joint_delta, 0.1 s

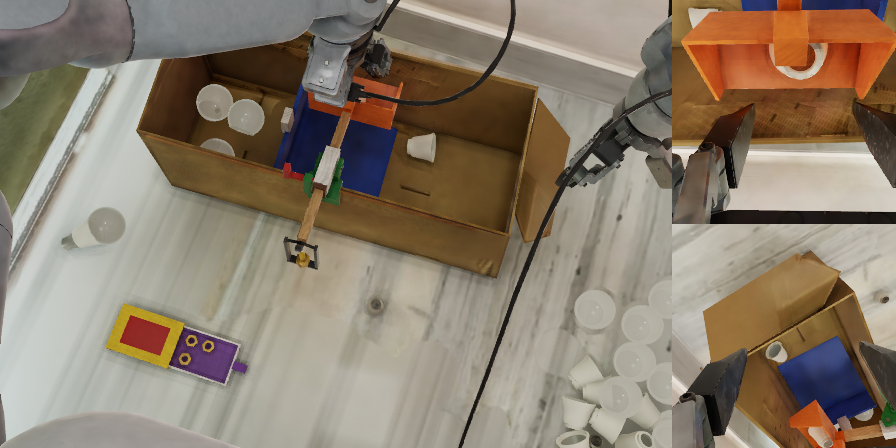R joints 51 69 -127 77 -91 25 38, 538 -185 330, -2 19 -98, -91 41 10, 75. L joints -21 -68 87 -64 34 -30 44, 627 125 233, 25 0 -97, -1 100 0, 63. Camera 110 -14 1211, 29 9 -95, 30 -95 0

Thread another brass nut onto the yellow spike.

R500500500500500500500501 L467517507455474507519501
